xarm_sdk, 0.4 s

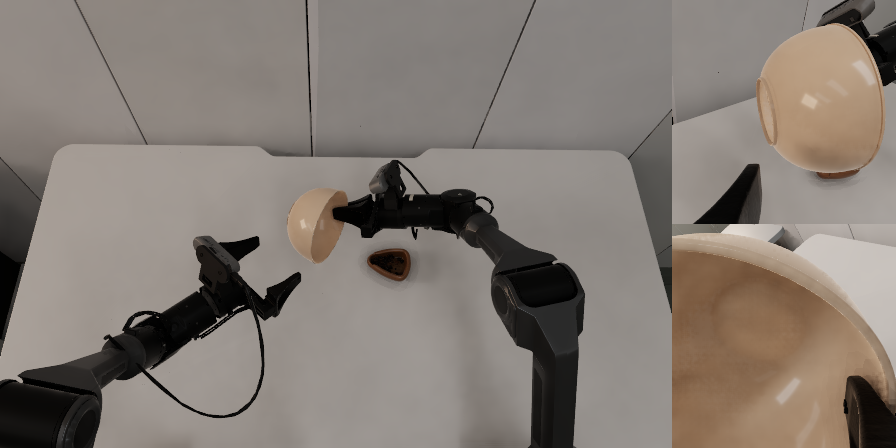R 461 -19 163, 18 93 -31, 76 -33 -55, 5. L 342 96 223, 63 -74 -25, -70 -68 23, 100. Camera 24 14 1043, 42 -3 -91, -2 -100 2
right.set_servo_cartesian([460.7, -19.4, 163.0, -119.6, -50.5, 12.8])
right.set_gripper_position(40)
left.set_servo_cartesian([341.7, 96.0, 222.7, 137.5, -70.4, -5.2])
left.set_gripper_position(850)

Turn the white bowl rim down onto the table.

right.set_servo_cartesian([466.1, -20.8, 170.0, -119.1, -52.2, 12.3])
right.set_gripper_position(0)
left.set_servo_cartesian([344.6, 93.8, 226.3, 135.7, -71.0, -3.3])
